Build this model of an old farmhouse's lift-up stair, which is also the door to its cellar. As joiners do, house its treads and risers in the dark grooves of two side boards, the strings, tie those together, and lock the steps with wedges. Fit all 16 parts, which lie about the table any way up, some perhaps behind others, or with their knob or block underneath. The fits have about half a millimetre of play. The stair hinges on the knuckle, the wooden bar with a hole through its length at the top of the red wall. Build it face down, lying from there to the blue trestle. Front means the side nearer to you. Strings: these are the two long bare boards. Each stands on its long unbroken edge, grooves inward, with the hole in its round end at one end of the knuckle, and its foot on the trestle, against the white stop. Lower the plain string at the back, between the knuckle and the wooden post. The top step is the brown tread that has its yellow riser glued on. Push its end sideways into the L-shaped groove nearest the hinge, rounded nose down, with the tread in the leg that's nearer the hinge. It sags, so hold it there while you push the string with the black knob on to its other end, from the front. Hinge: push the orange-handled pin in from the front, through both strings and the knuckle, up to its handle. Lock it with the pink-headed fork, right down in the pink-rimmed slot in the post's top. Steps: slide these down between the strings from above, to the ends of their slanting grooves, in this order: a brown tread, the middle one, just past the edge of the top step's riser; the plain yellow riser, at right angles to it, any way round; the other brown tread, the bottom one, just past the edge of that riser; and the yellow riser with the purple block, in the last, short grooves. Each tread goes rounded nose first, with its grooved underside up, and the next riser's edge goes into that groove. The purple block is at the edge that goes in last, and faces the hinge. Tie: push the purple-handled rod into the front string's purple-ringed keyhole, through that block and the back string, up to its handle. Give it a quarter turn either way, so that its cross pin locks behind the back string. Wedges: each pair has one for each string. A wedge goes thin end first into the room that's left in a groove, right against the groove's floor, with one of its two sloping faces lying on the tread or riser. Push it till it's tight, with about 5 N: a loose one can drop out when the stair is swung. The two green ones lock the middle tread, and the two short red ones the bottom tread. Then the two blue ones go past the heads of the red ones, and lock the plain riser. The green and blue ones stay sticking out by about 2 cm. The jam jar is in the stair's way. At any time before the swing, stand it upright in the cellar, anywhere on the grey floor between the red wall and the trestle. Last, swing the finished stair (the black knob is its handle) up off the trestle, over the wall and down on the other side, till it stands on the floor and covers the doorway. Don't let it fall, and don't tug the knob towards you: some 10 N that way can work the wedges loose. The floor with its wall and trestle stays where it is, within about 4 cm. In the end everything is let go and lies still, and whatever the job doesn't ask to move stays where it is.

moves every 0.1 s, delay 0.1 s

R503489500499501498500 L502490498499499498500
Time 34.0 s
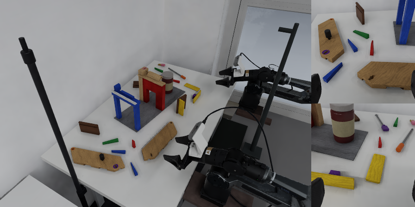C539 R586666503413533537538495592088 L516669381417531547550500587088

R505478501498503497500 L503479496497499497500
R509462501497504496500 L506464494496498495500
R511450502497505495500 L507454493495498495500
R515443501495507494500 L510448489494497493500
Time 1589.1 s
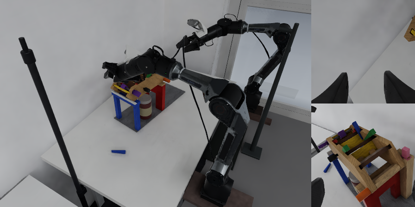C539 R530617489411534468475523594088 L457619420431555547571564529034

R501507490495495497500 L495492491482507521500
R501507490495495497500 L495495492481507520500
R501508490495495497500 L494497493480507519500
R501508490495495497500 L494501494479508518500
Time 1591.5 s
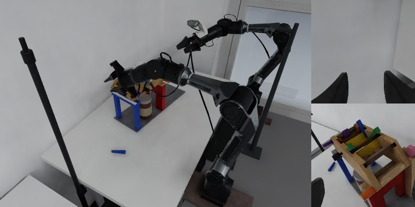C539 R531617487412534465473525593088 L456620411422552536548586480034

R499505496498498498500 L494500505499501504500
R499505496498498498500 L494500505499501504500
R499505496498498498500 L494500505498501504500
R499506496498498498500 L494500505498501504500
R499505496498498498500 L494500505498501504500
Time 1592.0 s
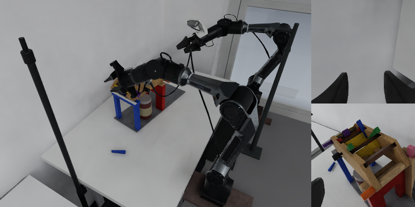C539 R531617487412534465473525593088 L456620411422552536548586481034

R499505497498498498500 L495500505499502504500
R499505497498498499500 L495500505499502504500
R498505497 L494500505498502504500
R498505498 L494500505498501504500
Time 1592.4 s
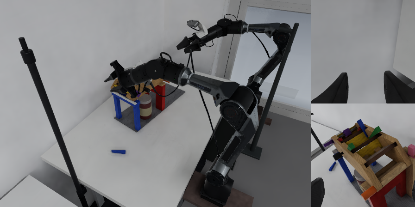C539 R531617487413534465472525593088 L456620411422552536548586480034

R498505498 L494500505498501504500
R499505497 L494501504498501504500
R499504497 L494500505498501504500
R499505497 L494501505498501504500
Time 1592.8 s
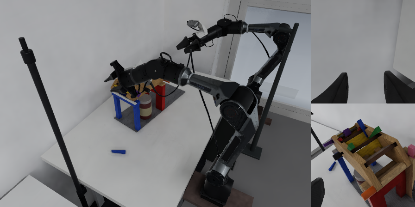C539 R531617487413534465472525593088 L456620411422552536548586481034

R499505497 L494501505498501504500
R499504498 L494501505498501504500
R499504498 L494501505498502504500
R499504497 L495501506499502504500
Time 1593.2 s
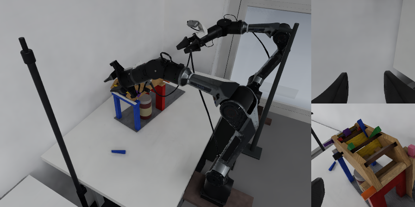C539 R531617487413534465472525593088 L456619411422551536548586481034

R499504498 L495501506498502504500
R499504498 L494501505498502504500
R499504497 L494501505498501504500
R499504497 L494500505498501504500
R499504497 L494500505499501504500
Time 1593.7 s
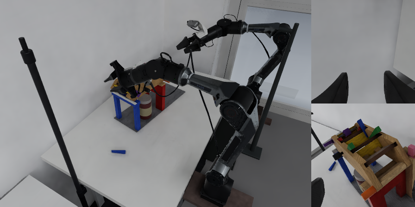C539 R531617487413534465472525593088 L456620411422551536548586480034

R499504498 L495501506499502504500
R499504497 L495501506498502504500
R499504498 L494501505498502504500
R499504498 L494500505498502504500
R499504498 L494500505498502504500
R499504498 L494500505498501504500
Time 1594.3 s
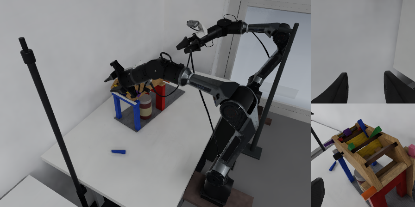C539 R531617487413534465472525593088 L456620411422552536548586480034

R499504498 L494500505498501504500
R499504498 L494500505499501504500
R500503498 L494500505499501504500
R500502498 L494501505498501504500
